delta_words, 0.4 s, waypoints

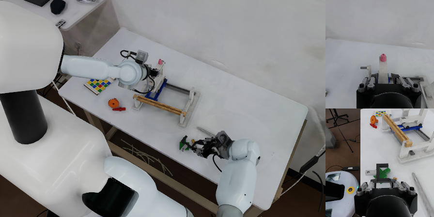R 117 1119 535, -55 71 44, 63 1 77, 37. L -57 1000 872, 28 71 65, 92 0 -40, 42. Camera 1183, -2 84 55, 100 2 0

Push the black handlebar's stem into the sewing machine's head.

R right 1 up 12 tipaway 0 close 37 L right 0 tipaway 0 open 1
